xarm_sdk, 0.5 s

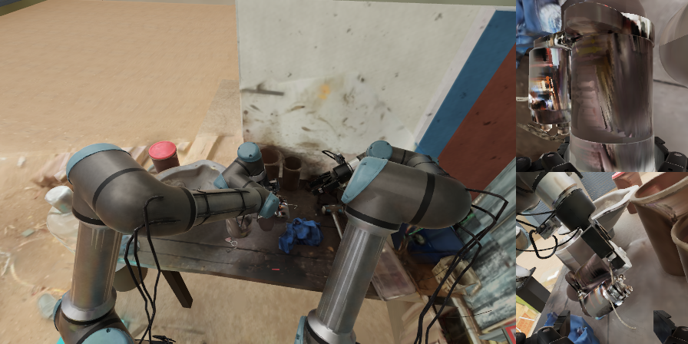R 615 -210 132, -26 85 -46, 86 -1 -50, 88. L 617 -20 75, 20 -18 -96, -10 97 -20, 80. Camera -84 -32 925, 70 4 -71, 6 -100 1
right.set_servo_cartesian([614.5, -210.2, 132.0, -132.5, -46.9, 50.9])
right.set_gripper_position(850)
left.set_servo_cartesian([617.2, -20.4, 74.9, -168.3, 10.1, -172.0])
left.set_gripper_position(779)

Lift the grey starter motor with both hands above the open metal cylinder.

right.set_servo_cartesian([614.7, -210.3, 132.0, -132.3, -46.9, 50.7])
right.set_gripper_position(848)
left.set_servo_cartesian([620.5, -46.1, 109.3, -165.2, 29.8, -176.0])
left.set_gripper_position(387)
